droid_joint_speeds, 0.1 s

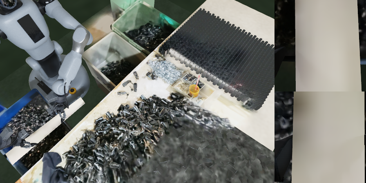R joints -143 -24 69 66 37 23 -54, 443 -469 -159, 7 38 -92, 100 -1 7, 78. L joints 162 92 -97 -72 -67 29 13, 444 -266 -162, 7 -54 -84, -100 1 -9, 98. Camera 1152 -195 1095, -30 34 -89, 75 66 0

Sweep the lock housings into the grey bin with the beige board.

[0.00, 0.00, 0.00, 0.00, 0.00, 0.00, 0.00, 0.62, 0.22, 0.00, -0.23, 0.10, 0.32, 0.13, 0.11, 0.00]
